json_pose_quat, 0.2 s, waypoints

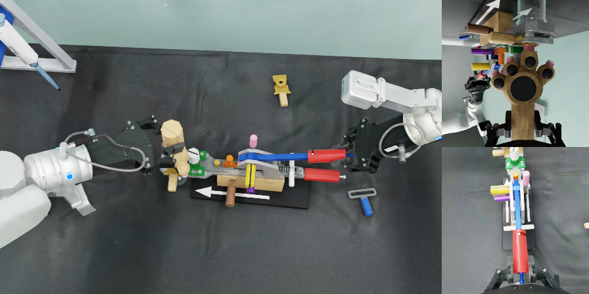R 545 -121 143, -2 63 -77, 100 -3 -4, 20. L 534 157 182, 48 -84 -27, 87 50 0, 31. Camera 141 45 955, 45 4 -89, 8 -100 0
{"right": {"position": [0.545, -0.121, 0.143], "rotation": [0.249, -0.680, -0.652, -0.226], "gripper": 0.020}, "left": {"position": [0.534, 0.157, 0.182], "rotation": [0.521, 0.402, 0.690, -0.302], "gripper": 0.031}}

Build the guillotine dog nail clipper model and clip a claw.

{"right": {"position": [0.545, -0.117, 0.160], "rotation": [0.212, -0.693, -0.663, -0.188], "gripper": 0.015}, "left": {"position": [0.536, 0.158, 0.192], "rotation": [0.527, 0.404, 0.684, -0.300], "gripper": 0.017}}
